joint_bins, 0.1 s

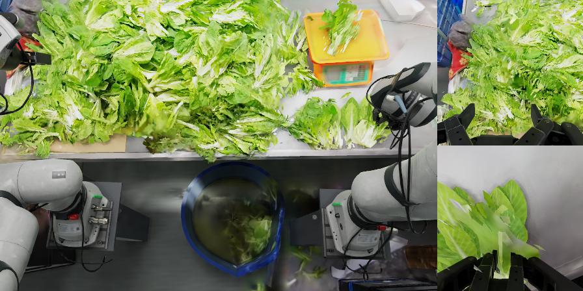R joints -5 11 -16 -159 13 164 -5, 324 -613 12, -8 4 -100, -48 -88 0, 22. L joints 8 -63 4 -164 -2 127 12, 344 527 379, 45 -1 -89, -2 -100 1, 89. Camera -152 -13 1193, 31 1 -95, 3 -100 0

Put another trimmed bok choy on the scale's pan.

130 122 125 127 121 124 133 61 128 128 128 128 128 128 128 255
